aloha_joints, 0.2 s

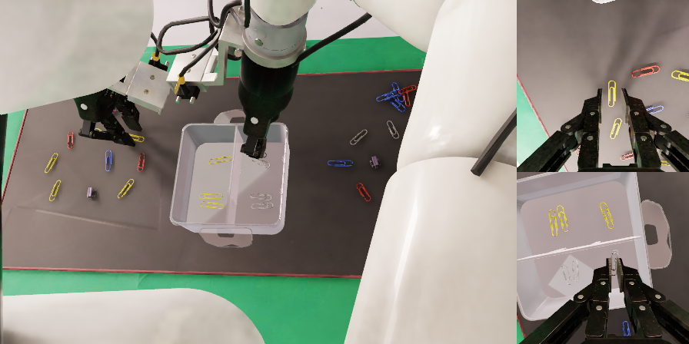R joints 116 -76 -92 62 -83 -71 58, 426 -39 45, 1 24 -97, 97 -22 -5, 7. L joints -120 83 104 -42 82 78 -19, 471 149 19, 1 -2 -100, -96 26 -2, 20. Camera 4 -205 865, 42 18 -89, 5 -98 -17
[-2.090, 1.455, 1.812, -0.733, 1.439, 1.353, -0.326, 0.20, 2.017, -1.320, -1.605, 1.075, -1.453, -1.245, 1.004, 0.07]

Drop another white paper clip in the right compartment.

[-2.081, 1.456, 1.814, -0.730, 1.444, 1.342, -0.324, 0.17, 2.014, -1.315, -1.608, 1.094, -1.463, -1.233, 1.005, 0.20]
